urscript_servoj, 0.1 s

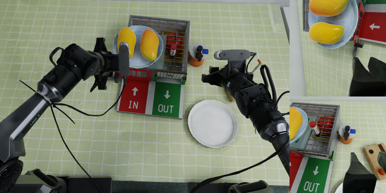R joints 13 73 -50 -9 22 18, 362 -220 202, 72 9 -69, 9 -100 -4, 41. L joints -33 88 -78 10 54 55, 359 125 216, 48 -13 -87, -87 -4 -48, 20. Camera -6 0 850, 38 2 -92, 4 -100 0
servoj([0.2338, 1.2759, -0.8641, -0.1566, 0.3807, 0.3166]) # right
rq_move(150) # right
servoj([-0.5694, 1.5281, -1.3615, 0.1827, 0.9477, 0.9517]) # left
rq_move(203) # left

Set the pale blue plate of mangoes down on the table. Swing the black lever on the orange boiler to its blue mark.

servoj([0.2558, 1.4276, -0.9776, -0.1960, 0.3946, 0.3623]) # right
rq_move(152) # right
servoj([-0.6040, 1.6337, -1.4588, 0.1876, 0.9966, 1.0263]) # left
rq_move(204) # left
